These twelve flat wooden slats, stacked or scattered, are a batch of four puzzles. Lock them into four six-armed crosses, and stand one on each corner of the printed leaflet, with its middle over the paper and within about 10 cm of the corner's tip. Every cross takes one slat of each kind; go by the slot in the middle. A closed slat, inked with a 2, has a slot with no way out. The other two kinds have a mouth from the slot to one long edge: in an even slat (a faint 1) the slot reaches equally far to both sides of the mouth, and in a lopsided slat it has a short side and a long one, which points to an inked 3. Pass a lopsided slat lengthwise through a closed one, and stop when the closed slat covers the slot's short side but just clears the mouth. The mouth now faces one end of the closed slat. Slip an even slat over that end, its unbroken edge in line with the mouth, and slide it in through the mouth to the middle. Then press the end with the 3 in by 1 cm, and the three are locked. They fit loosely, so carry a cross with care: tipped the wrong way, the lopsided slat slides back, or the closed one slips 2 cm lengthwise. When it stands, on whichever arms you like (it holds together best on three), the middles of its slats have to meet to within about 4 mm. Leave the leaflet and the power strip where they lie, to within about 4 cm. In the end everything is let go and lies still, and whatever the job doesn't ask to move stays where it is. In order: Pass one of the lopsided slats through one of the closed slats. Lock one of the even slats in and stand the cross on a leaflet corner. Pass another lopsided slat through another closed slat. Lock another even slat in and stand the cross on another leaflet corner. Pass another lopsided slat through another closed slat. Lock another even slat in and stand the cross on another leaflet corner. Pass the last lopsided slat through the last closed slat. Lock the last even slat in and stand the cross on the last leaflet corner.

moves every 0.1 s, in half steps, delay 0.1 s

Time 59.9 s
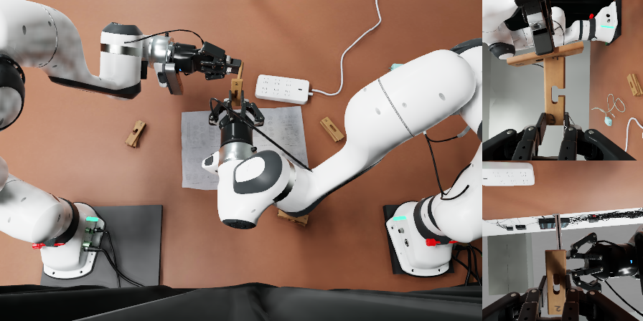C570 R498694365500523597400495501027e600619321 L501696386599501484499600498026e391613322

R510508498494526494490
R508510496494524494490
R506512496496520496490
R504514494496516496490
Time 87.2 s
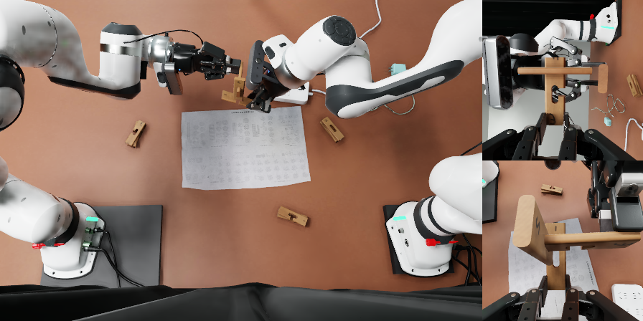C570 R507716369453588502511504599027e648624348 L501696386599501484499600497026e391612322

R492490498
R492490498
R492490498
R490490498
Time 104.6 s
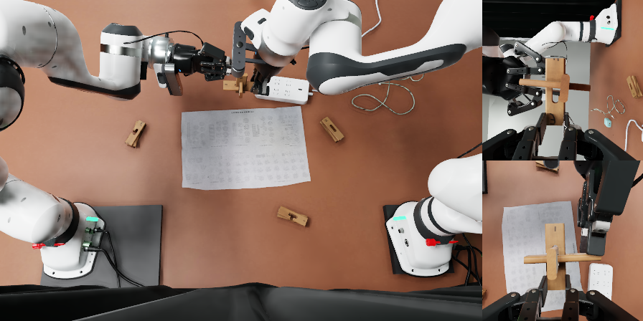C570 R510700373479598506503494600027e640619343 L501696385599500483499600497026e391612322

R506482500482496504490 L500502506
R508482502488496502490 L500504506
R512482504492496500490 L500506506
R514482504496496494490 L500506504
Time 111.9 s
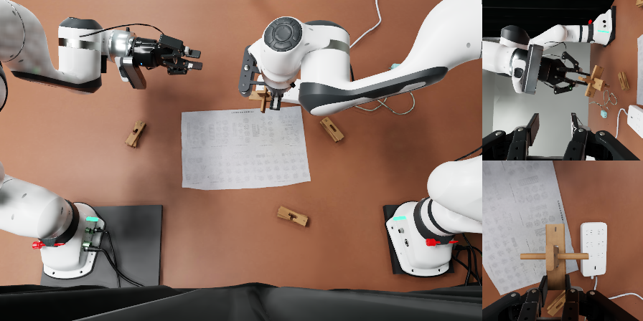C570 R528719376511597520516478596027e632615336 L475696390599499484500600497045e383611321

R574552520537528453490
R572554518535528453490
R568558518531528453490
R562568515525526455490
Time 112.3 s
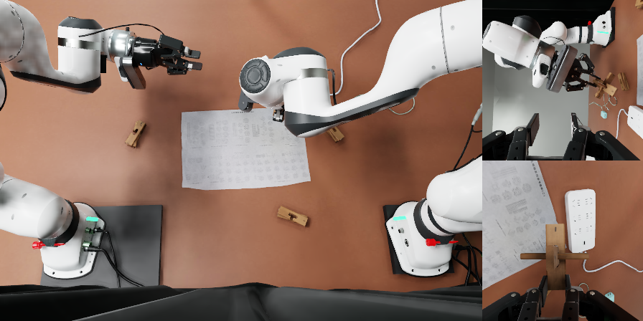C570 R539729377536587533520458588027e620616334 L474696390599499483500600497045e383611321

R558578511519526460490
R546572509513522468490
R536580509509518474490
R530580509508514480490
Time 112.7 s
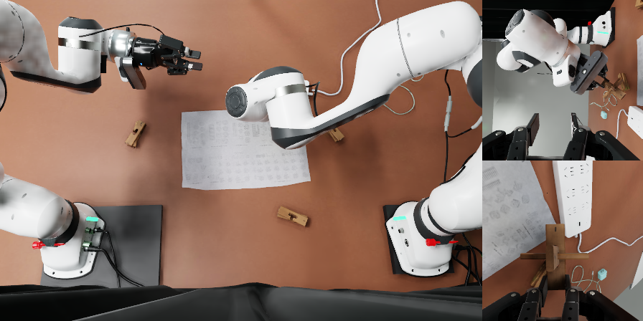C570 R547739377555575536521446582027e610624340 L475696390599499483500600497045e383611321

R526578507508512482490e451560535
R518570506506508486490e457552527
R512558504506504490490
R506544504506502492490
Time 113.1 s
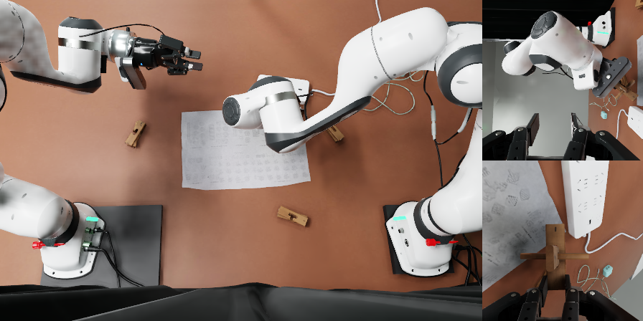C570 R550751378561571534521444580027e604632345 L475696390599499483500600497045e383611321

R506530504506502494490
R506526506506502496490
R506522506504502496490
R506520506504502496490
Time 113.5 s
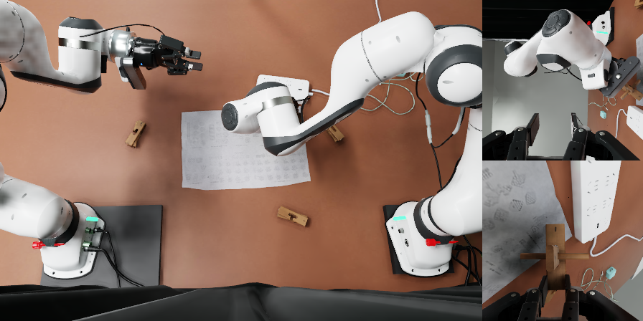C570 R550756378562570534520443580027e602635347 L475696390599500483500600497045e383611321

R506520504504502496490
R506522504504500496490
R506520504504500496490
R506518504
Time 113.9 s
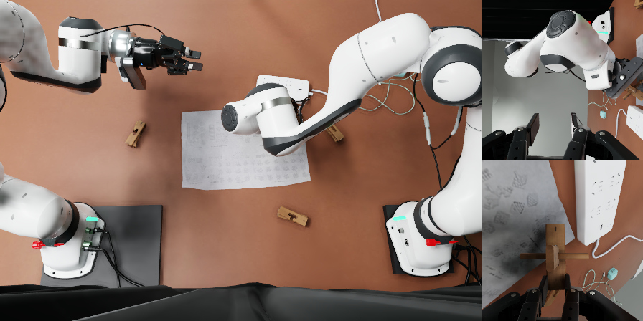C570 R550758378563570534520443580027e601637348 L475696390599500483500600497045e383611321

R504516504
R504512504
R504510504
R506508504
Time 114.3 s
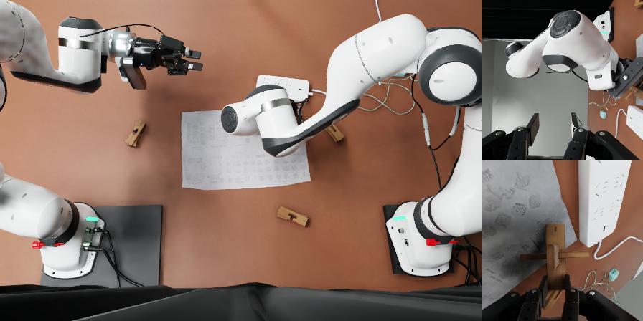C570 R550760378563570534520443580027e600638349 L475696390599500483500600497045e383611321

R506506504
R506506504
R506504504
R506504502
R504504502
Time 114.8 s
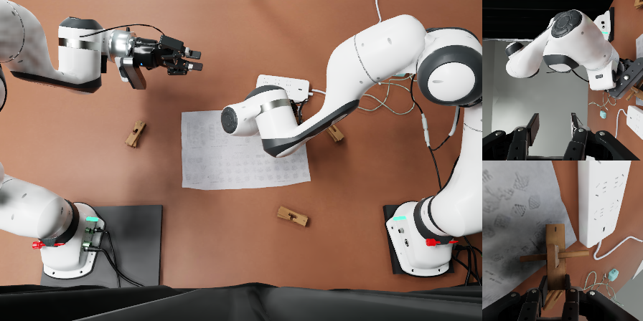C570 R550760378563570535520442579027e600638349 L475696390599500483500600497045e383611321

R504504502
R504502500
R504502500
R504502500
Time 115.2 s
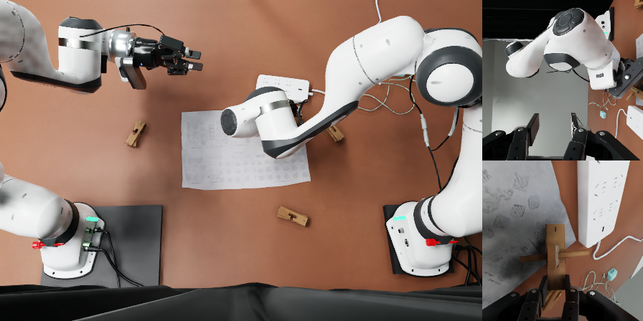C570 R550761378564569535520441579027e600639349 L475696390599500483500600497045e383611321

R504502500
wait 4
R500500500500500500519
R500500500500500500519
R500500500500500500519
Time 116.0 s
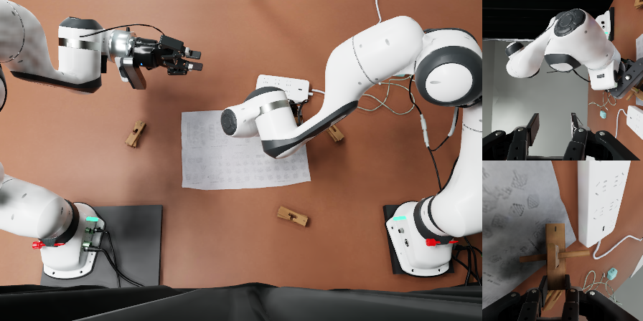C570 R551761378564568535520441579027e599639349 L475696390599500483500600497045e383611321

R498498500500500502511
R496494500
R496492500
R496494500
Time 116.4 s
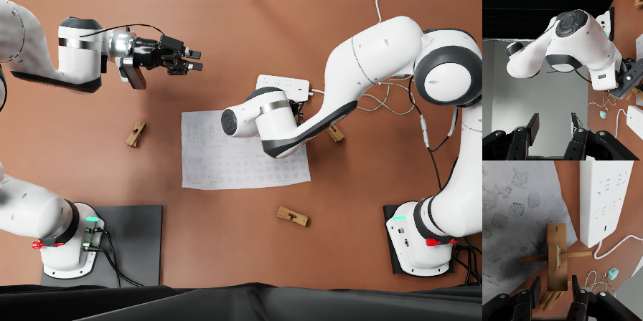C570 R551762378564568535520441579046e599639349 L475696390599500483500600497045e383611321

R498494498
R498494498
R498494498
R500496500
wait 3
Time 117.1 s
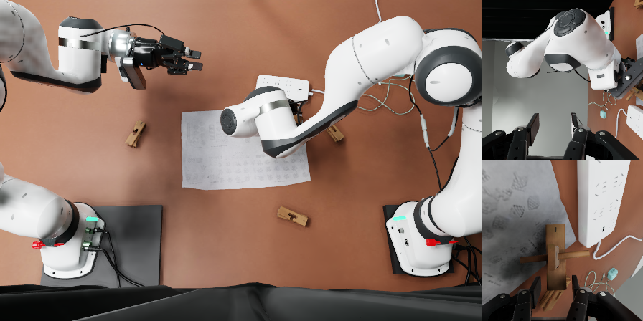C570 R550761379564569535520441578046e599639349 L475696390599500483500600497045e383611321

R504500498
R502502498
hold
hold
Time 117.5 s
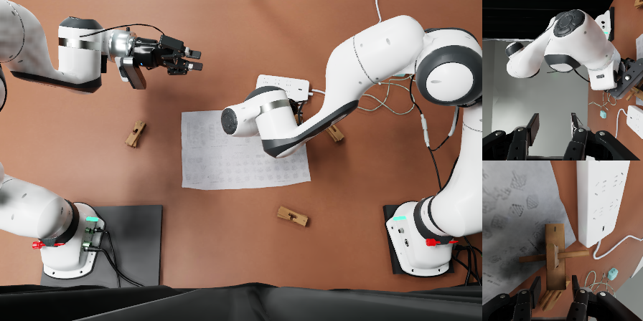C570 R550761378564569535520441578046e600639349 L475696390599500483500600497045e383611321

R494492494
R486482492
R468464483
R455448473
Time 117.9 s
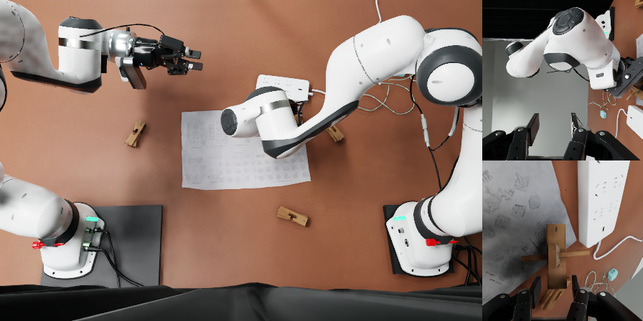C570 R549760378563569536520441579046e600638349 L475696390599500484500600497045e383611321

R447434469
R449432465498504494500
R455436467498506492500
R465448471496506492500
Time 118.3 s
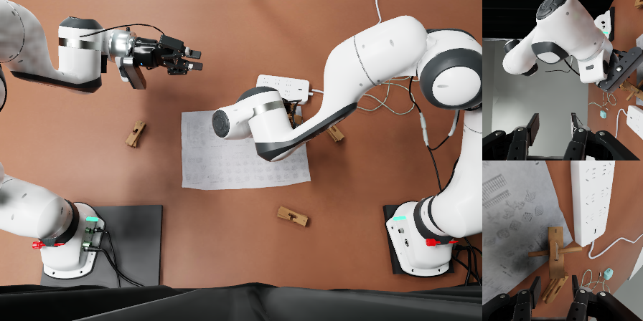C570 R542752375561570538520440577046e598636346 L475696390599500484500600497045e383611321

R473456477494504492500
R482464480492504492500
R488468482492504492500
R492472484492504492500
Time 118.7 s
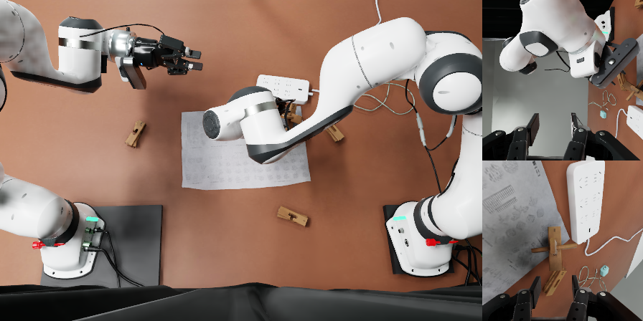C570 R538746373561569539520439577046e597636344 L475696390599500484500600497045e383611321

R492474484492504492500
R492474482494504492500
R492474482494504492500
R492474482492504492500
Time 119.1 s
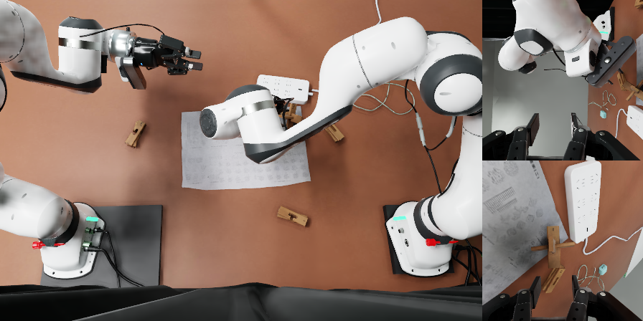C570 R536744372561569539520439577046e596635343 L475696390599500484500600497045e383611321

R496480484492504494500
R498484486492504494500
R502488488492504492500
R502490488492504492500
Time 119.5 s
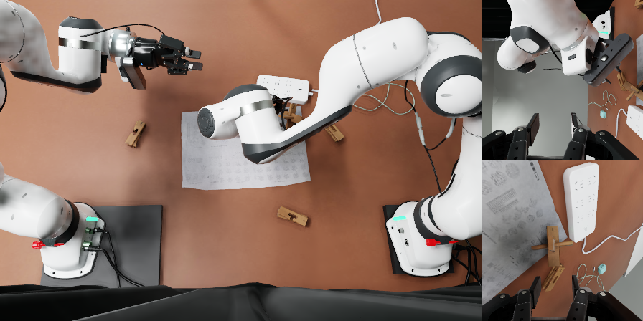C570 R535742372561569539520439577046e596635342 L475696390599500484500600497045e383611321

R502492486492504492500
R502492486492504492500
R500494490494504494500
R498498494496502496500
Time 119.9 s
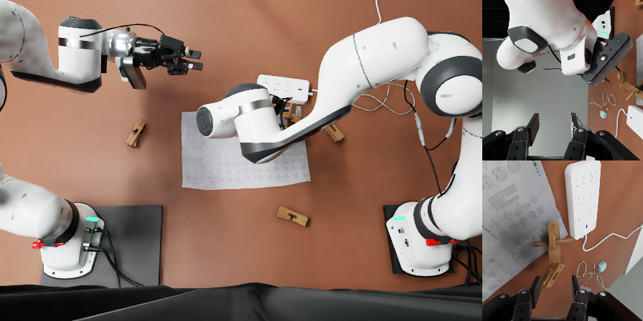C570 R536741370562569537520440578046e596635342 L475696390599500484500600497045e383611321

R498504498
R500508502
R500508502
R500506502
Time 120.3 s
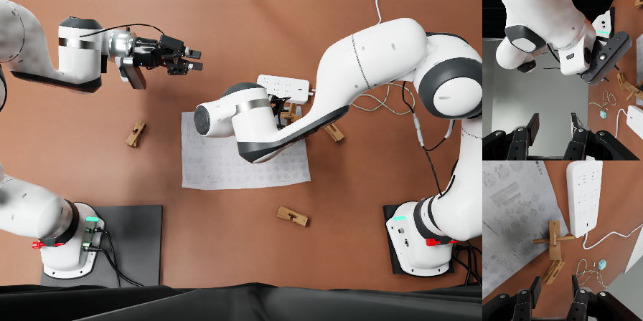C570 R535740370564568536519441579046e595635341 L475696390599500484500600497045e383611321

hold
hold
hold
hold
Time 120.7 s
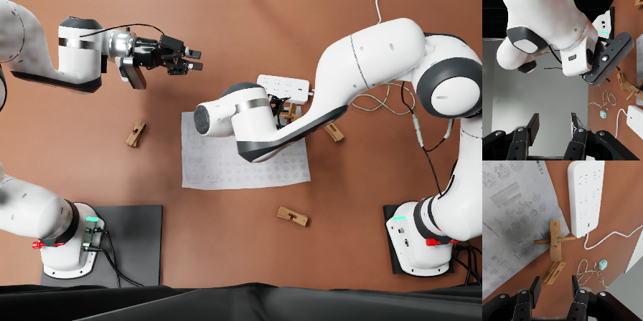C570 R535741370564569535520442579046e595636342 L475696390599500484500600497045e383611321

L500502496500500502500e498498496
L500504484502504506500e496494486
L501506466504508514500e491488472
L497512444507514524500e487482452
L486520424511520536500e482474430
L470534413515522548500e484470408
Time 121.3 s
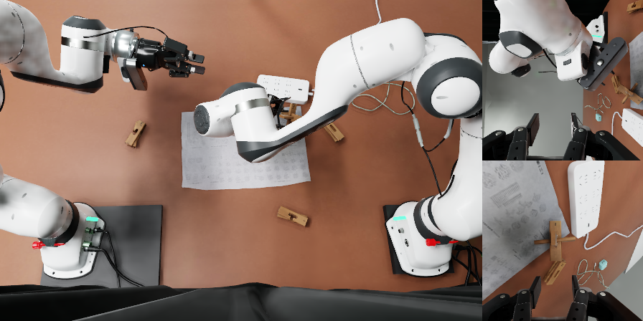C570 R535741370564569535520442579046e595636342 L477698387598507480493600499045e383610318

L454550409521520558500e489470390
L434570412528520567500e501474374
L410592422532518577500e521480363
L381618441538514589500e545488359
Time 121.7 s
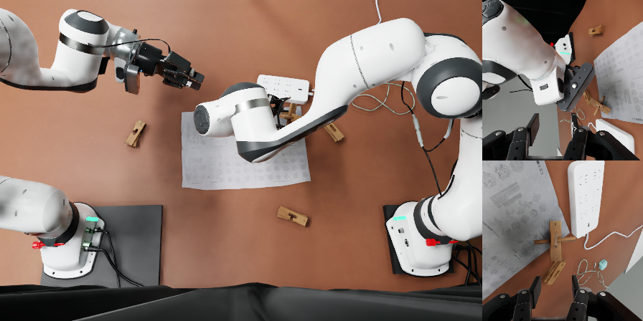C570 R535741370564569535520442579046e595636342 L474705376590534472467594511045e383607307

L353634461542512597500e567500358
L332638482542508601500e585512366
L314634498542506603500e599524378
L302624513540506601500e610536393
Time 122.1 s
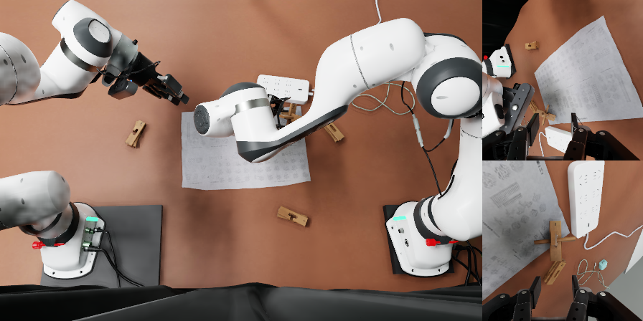C570 R535741370564569535520442579046e595636342 L457723372563575478432566531045e390606291

L300608519536506595500e614544409
L306590521530504587500e610548427
L322572518524504577500e601548444
L350556514518504564500e585544458
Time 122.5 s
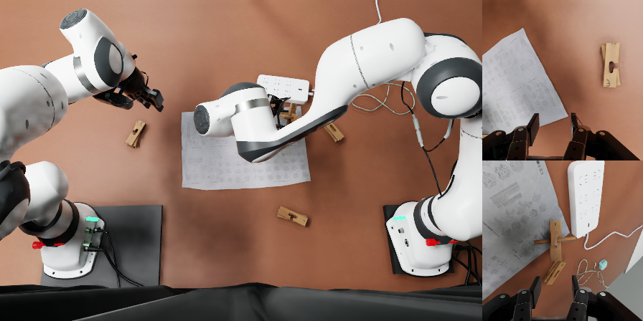C570 R535741370564569535520442579046e595636342 L433737376524597494412525541045e402610280

L386538507511504548500e565536470
L422524500505502532500e544526481
L448516495500502520500
L462512493498502514500
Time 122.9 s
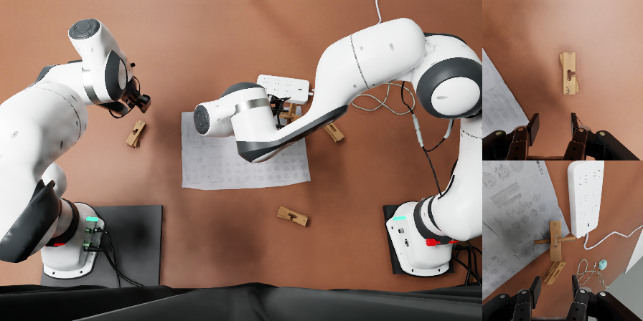C570 R535741370564569535520442579046e595636342 L421742379505600501410504542045e410614276

L468512493498502510500
L470512493498502510500
L470512491496502510500
L476510493496502508500
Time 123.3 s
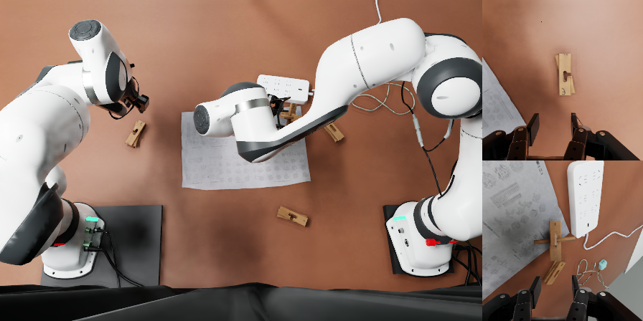C570 R535741370564569535520441579046e595635342 L419742379503600501410502543045e411615276

L484506494
L494504496
hold
hold
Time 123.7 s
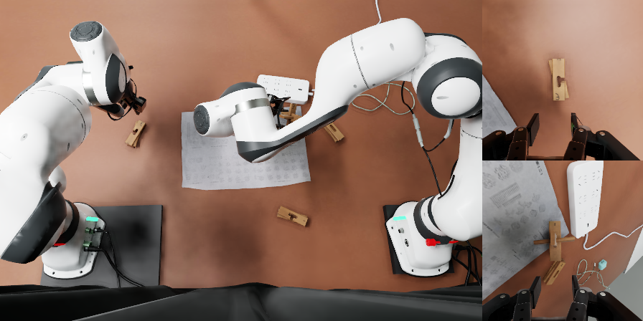C570 R535741370564569535519441579046e595635342 L416744378500600500410500543045e412615276

hold
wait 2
R522504501500504508500 L502516498
R542508505498506514500 L502536498
R562512507499512526500 L502564500
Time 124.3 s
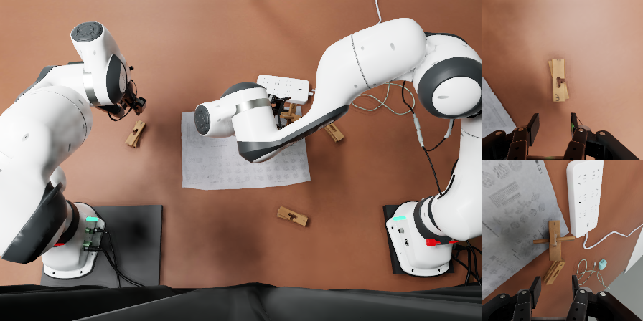C570 R536741370563569535520441578046e596634342 L416744378499600500410499543045e413615277

R576512508497516534500 L504586502e498488582
R566508502497514530500 L510572502500500494500e496490574
R572504496495518534500 L516564504502498490500
R572506490493520540500 L518556508502500490500
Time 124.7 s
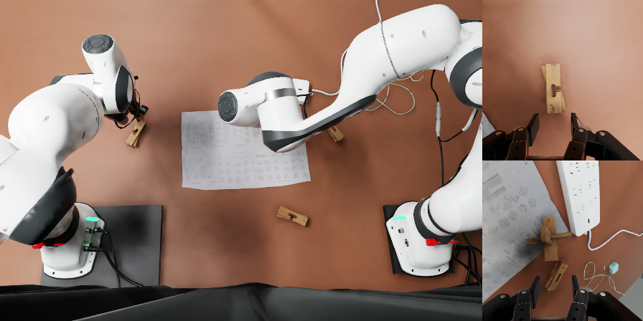C570 R545743373555577531532446578046e608627342 L414755377495600499410496543045e415616284

R576506490491524546500 L518540508504502488500
R582504496491528548500 L518522508502502488500
R584504500493530546500 L520504512504502488500e492496514
R584502504493528544500e515416304 L522498511504502488500e496498504
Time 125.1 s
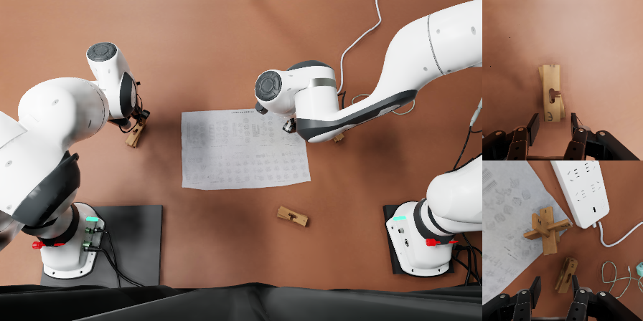C570 R555745373539590520552460575046e622616334 L414761376495600498409496542045e416616291

R576502504493526538500e459434273 L522496511504504490500
R560498517501518528500 L518496512504504492500
R561498529507518526500 L514496510504502494500
R561500535507520530500 L510498508
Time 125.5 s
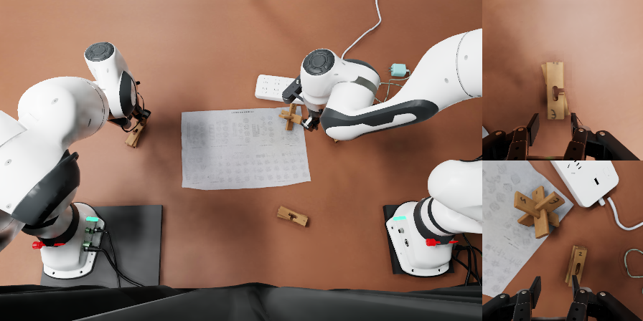C570 R566748370522597504569481570046e625607313 L415761377498600499410499543045e415616291

R567504538503524536500 L506498504
R545498537505518530500
R533512529503512526500
R515522522501508522500 Le508504494
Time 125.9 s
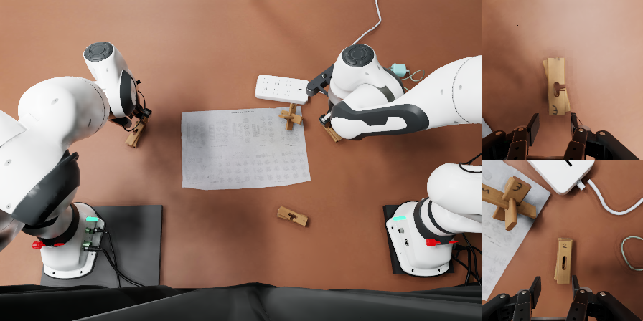C570 R578751373510599501578491561046e620606300 L416761378500600500410500543045e415616291

R506530516498508520500 Le508506494
R500530514498508520500
R492522514498506518500
R484520516498502514500
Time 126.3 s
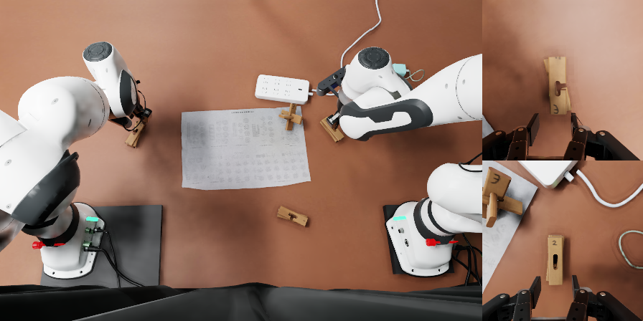C570 R583756373505600501581495558046e622606303 L417761378501600501410500543045e415616291

R478518517500500512500
R476518519500500510500
R476518519502502510500
R474518519502504510500
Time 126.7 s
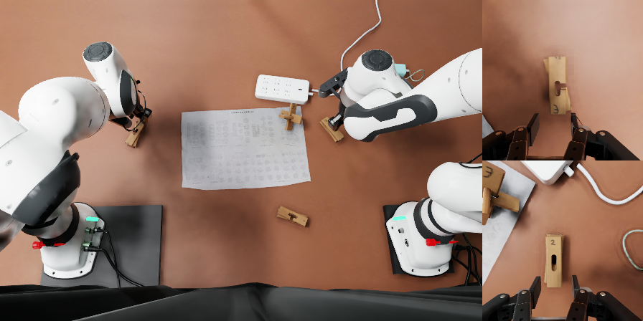C570 R584759373504600500581497559046e624606309 L417761378501600501410500543045e416616291

R474518519502504510500
R476516519500504510500
R476510519500504510500
R474504519500504510500
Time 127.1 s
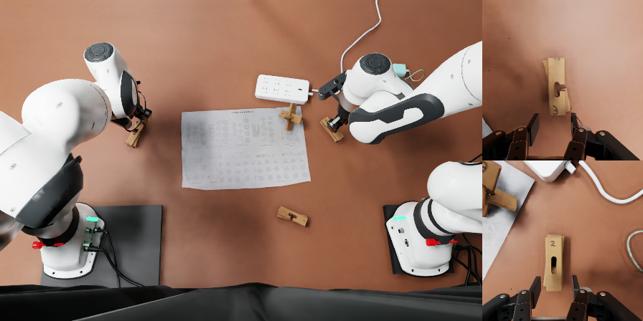C570 R584762372503600500581497559046e627607314 L416761378500600501410499543045e417616290

R474498521502504508500
R475496523504504508500
R475494525504504508500
R477494525504504508500
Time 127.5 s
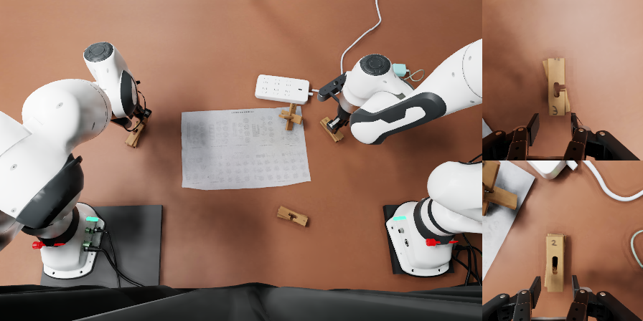C570 R583763372502600499581499559046e628607317 L416761378500600500410500543045e417616290

R480494520502504506500
R484496512
R488498506
R494500500
